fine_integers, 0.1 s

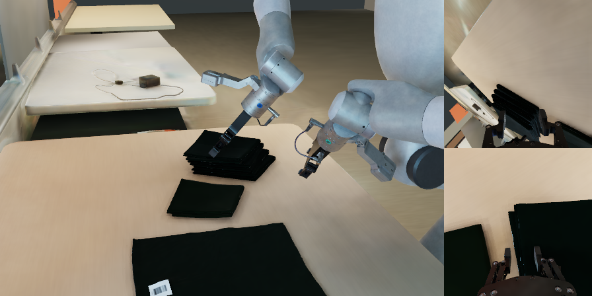R 437 -167 79, 53 -30 -79, -49 -87 0, 35. L 251 -27 88, 3 -73 -68, 53 59 -61, 50. Camera 635 941 545, -17 -91 -38, -98 19 0
43728,-16746,7918,27386,-7153,9330,3453,25145,-2708,8771,7149,25729,-11070,4965

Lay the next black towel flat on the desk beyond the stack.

43777,-16601,7044,27358,-7143,9336,3510,25155,-2714,8785,7141,25743,-11063,4994
